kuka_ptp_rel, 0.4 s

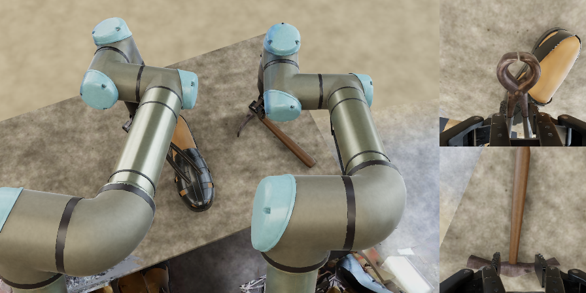R joints 87 -62 92 -123 -89 -47, 650 -109 90, 3 3 -100, -71 70 0, 46. L joints 78 -67 89 -95 -109 134, 546 157 147, -33 -26 -91, 62 -79 0, 28. Camera -120 42 1461, 44 -2 -90, -4 -100 0

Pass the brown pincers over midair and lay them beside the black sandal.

R: PTP_REL {A1 0.35, A2 1.05, A3 -1.27, A4 0.93, A5 -0.54, A6 2.39}
R: GRIP(46.0)
L: PTP_REL {A1 2.01, A2 4.89, A3 0.88, A4 -0.68, A5 9.45, A6 23.98}
L: GRIP(0.5)
